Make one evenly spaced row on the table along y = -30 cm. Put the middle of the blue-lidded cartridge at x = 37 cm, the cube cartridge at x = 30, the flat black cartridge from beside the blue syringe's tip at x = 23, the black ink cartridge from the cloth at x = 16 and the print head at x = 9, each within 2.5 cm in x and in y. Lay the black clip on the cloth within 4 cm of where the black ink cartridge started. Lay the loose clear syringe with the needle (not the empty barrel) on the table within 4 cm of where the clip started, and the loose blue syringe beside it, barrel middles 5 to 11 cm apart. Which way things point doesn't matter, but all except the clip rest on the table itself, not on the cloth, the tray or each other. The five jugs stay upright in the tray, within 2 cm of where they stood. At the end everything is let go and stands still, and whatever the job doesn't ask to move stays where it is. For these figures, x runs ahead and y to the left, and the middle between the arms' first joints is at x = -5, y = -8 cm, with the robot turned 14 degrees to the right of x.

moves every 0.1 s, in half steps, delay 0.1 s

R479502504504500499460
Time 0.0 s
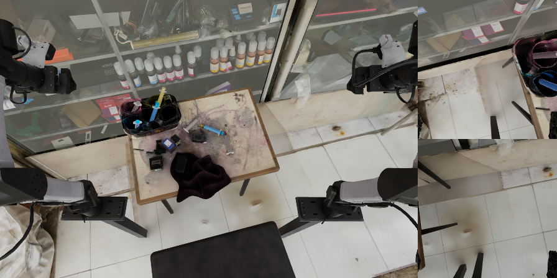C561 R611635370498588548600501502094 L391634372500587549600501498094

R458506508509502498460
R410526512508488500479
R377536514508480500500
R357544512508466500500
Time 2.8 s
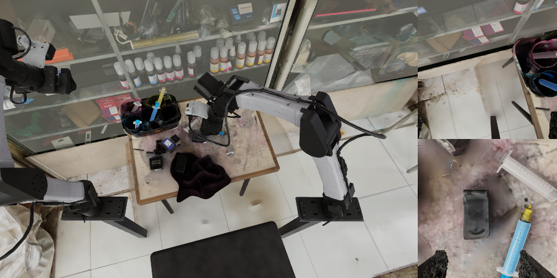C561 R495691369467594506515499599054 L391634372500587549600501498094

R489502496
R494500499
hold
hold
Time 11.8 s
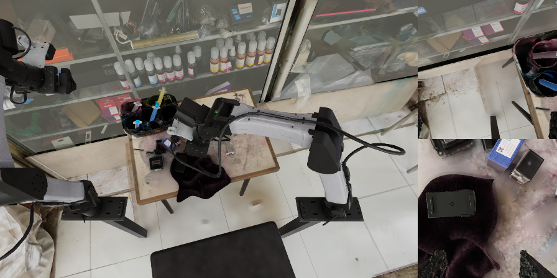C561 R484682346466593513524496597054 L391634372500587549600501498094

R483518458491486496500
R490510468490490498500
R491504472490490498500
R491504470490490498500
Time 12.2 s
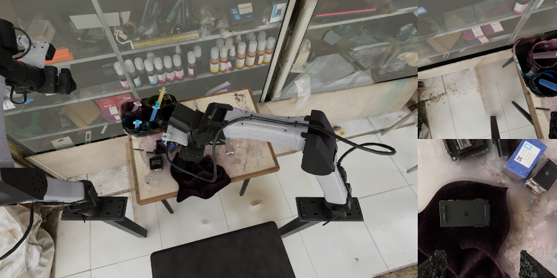C561 R481684342466593511520496598054 L391634372500587549600501498094

R491504470490490498500
R493504470490490498500
R495504473492490499500
R498502479494492499500
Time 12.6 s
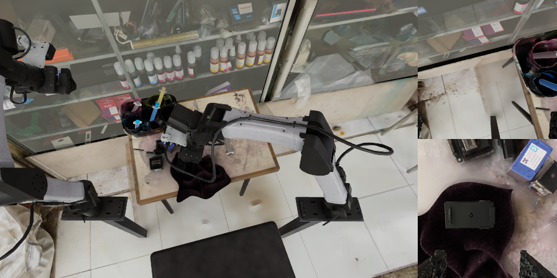C561 R480685341466594508518498598054 L391634372500587549600501498094

R500502488
hold
hold
hold
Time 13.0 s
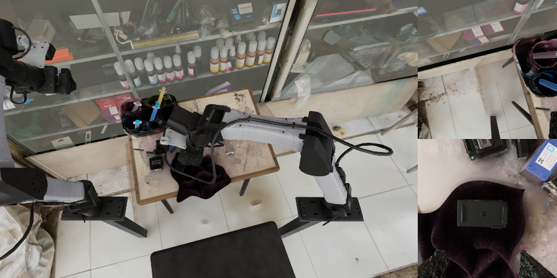C561 R479685338466594505515500599054 L391634372500587549600501498094

hold
R482522509503504505525
R465544514504506509525
R459564513505506507513
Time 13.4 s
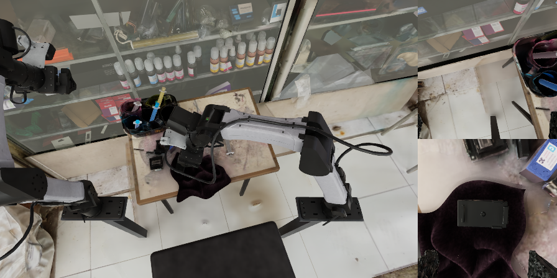C561 R479686339466594505515500599073 L391634372500587549600501498094

R461576511503506505500
R474572507502506502500
R480562508502506502500
R486546508502506502500
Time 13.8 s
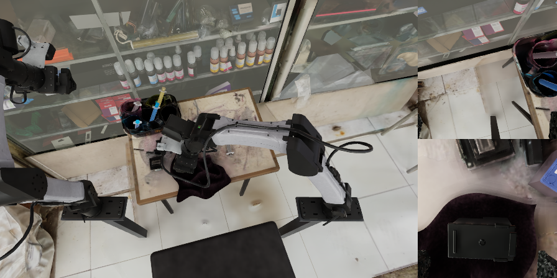C561 R475696339467594505515500599079 L391634372500587549600501498094

R489536506502506502500
R493526505502506502500
R495520505502506502500
R497516504502506502500
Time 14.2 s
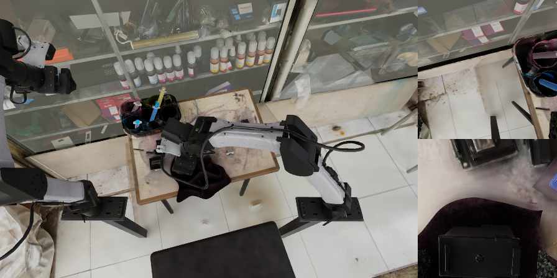C561 R474700339467594505515500599079 L391634372500587549600501498094

R497516504502506502500
R499516504502506502500
R499514504
R499510504
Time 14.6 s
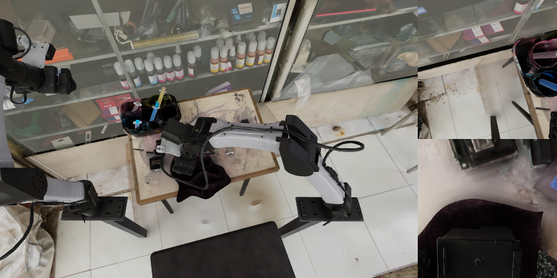C561 R474701339467594505516500599079 L391634372500587549600501498094

R495502503
R495498503
hold
hold
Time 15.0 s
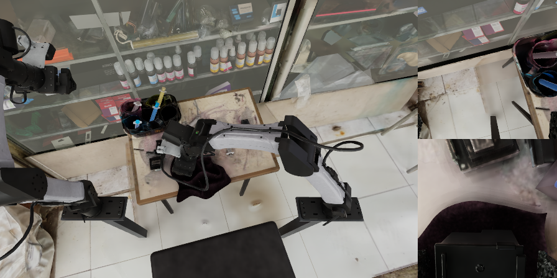C561 R473702339465594505517501599079 L391634372500587549600501498094

R504498503
R504498503
R504498503
R502498502
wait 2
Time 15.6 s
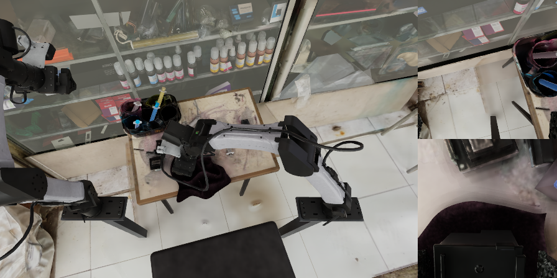C561 R473702339466594506517500599079 L391634372500587549600501498094

hold
R502498500500500498466 L500500500500500500477
R502498500500500500466 L500500500500500500477
R502498500500500500483 L500500500500500500488
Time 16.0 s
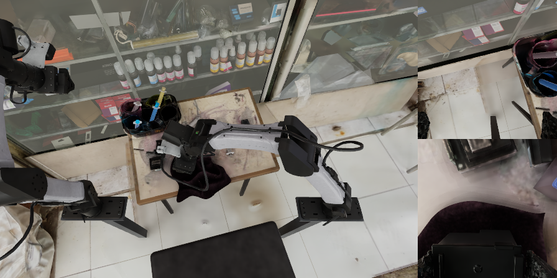C561 R473702340466594506517500598057 L391634372500587549600501498078

R500498500500498500495
R500498500500498500495
R500498500500498500495
R513466496499500496505
R523434494498502491500
R523384506500514502500 L498492498504496501500
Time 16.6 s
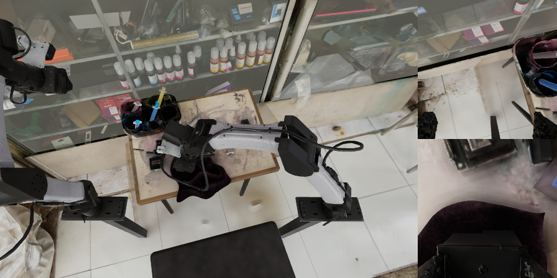C561 R474702339467594506517500598052 L391634372500587549600501498072

R514338523505524515500 L496486497508494501500
R550336546507544526500 L508488481514486503500
R583344567510562532500 L520490467520476502500
R636400578506582523500 L547516446523468498500
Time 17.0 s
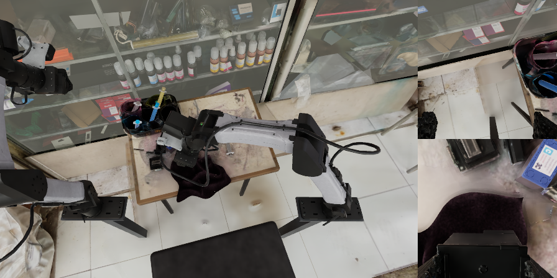C561 R478687340465593510527500596052 L392635370499586550600501500072

R656454592503598517500 L563536437523460494500
R662496592498606510500 L573568436516454491500
R663510584497606507500 L575582445510448490500
R655504582500600510500 L583588450510448490500
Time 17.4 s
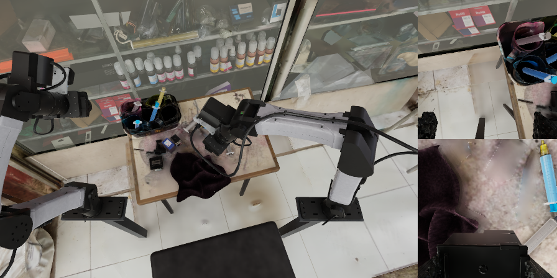C561 R506683350473593523566500575052 L407645357497584554600499507072

R652492581506594511500 L588588452512448488500
R631502582508578512500 L594580442517452487500
R617518579510564510500 L599574437519454483500
R578544561508544510500 L604578432515460486500
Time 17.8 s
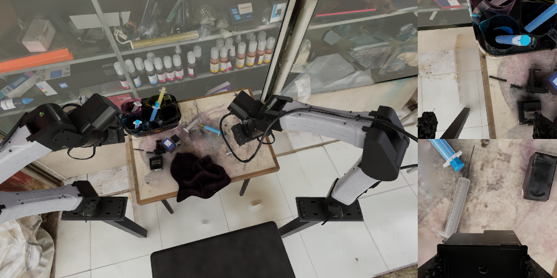C561 R531688361487594530592500539052 L427661345496585552599496513072

R544558545509530508500 L603584430512466490500
R513546527509516508500 L602590436512474492500
R498538520509508506500 L604590442512484492500
R501534514506504503500 L576588476511490496500
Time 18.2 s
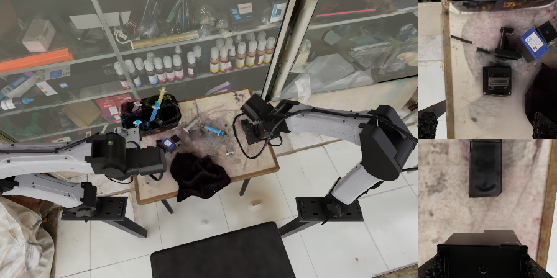C561 R541698364491594532597500525052 L448676331494585552598496518072

R506532509502504498500 L550586505510494500500
R506520509 L507564526511494506500
R502510511 L480544531510494512500
R502504513504504501500 L474520528510496512500
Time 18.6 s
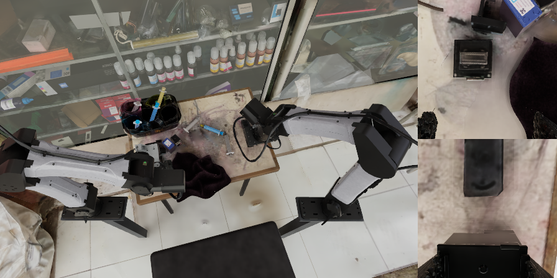C561 R542702364492595531597500525052 L456690329493585553598496519072

R504504511 L476508522510498512500
R504504509 L481500517508500512500
R504504509 L479500516508500514500
R505504507 L477500516508500514500
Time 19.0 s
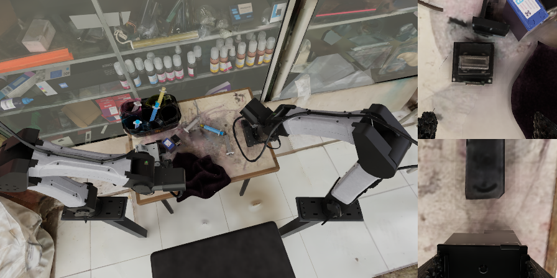C561 R541702365491594532597501525052 L456692330493585553598495521072

R503502507 L477500516508500514500
R503502505 L479500512508502514500
R501500504 L482500507504502511500
L485500503502502509500
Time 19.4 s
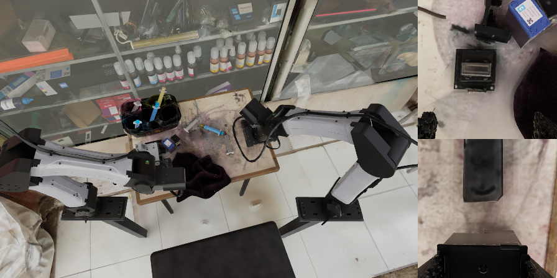C561 R541703365492594533597500524052 L455692331491583555598497521072

L486498501501500506500
L490498500
L494498499
hold
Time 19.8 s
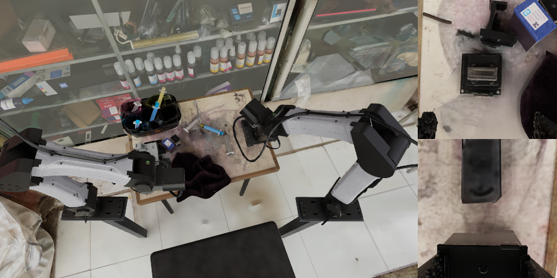C561 R542703365492594533597500524052 L453692332488582556598500521072

hold
hold
hold
hold
R500500500500500500528
